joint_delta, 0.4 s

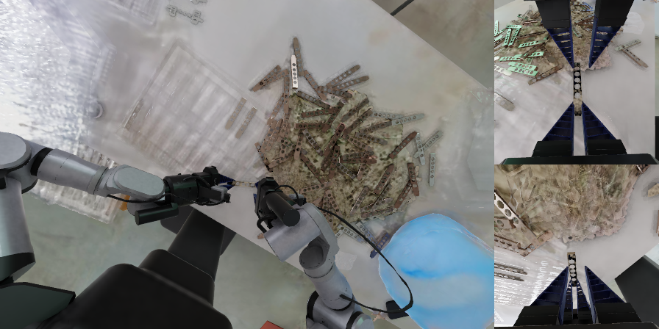R joints -52 -41 48 -107 -69 90 39, 293 -70 74, -8 16 -98, -89 -45 0, 33. L joints -40 60 -80 -127 3 32 44, 264 7 49, 35 -68 -64, -89 -46 0, 15. Camera 449 70 756, -15 -10 -98, 54 -84 0

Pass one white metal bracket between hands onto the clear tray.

R564431465407513490610501 L561573543508460438465485
